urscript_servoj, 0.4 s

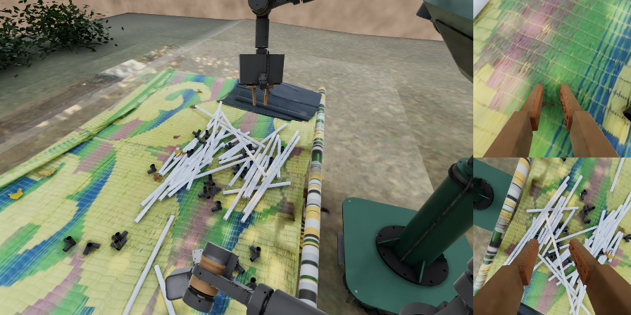R joints 57 128 46 41 -106 -78 68, 505 -64 301, -10 32 -94, 92 39 3, 30. L joints -151 -67 114 -73 -55 57 57, 546 409 17, 29 -48 -83, -87 -49 -1, 16. Camera 366 661 668, 22 -73 -64, -96 -29 0
servoj([0.9969, 2.2257, 0.7953, 0.7136, -1.8573, -1.3664, 1.1797]) # right
rq_move(149) # right
servoj([-2.6321, -1.1752, 1.9953, -1.2674, -0.9644, 0.9912, 0.9869]) # left
rq_move(198) # left

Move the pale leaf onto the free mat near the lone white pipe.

servoj([-2.6113, -1.1685, 1.9496, -1.2771, -0.9680, 1.0165, 1.0164]) # left
rq_move(205) # left
